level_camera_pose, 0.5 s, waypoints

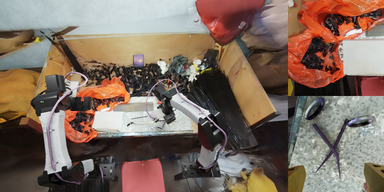R 131 882 380, 1 100 0, -47 1 88, 61. L -315 662 351, -2 89 46, 100 2 1, 94. Camera 972, 0 86 51, 100 0 0
R533720345501600500453501588061 L421666338498589546600502501094

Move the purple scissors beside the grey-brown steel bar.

R533735343501600499452501588062
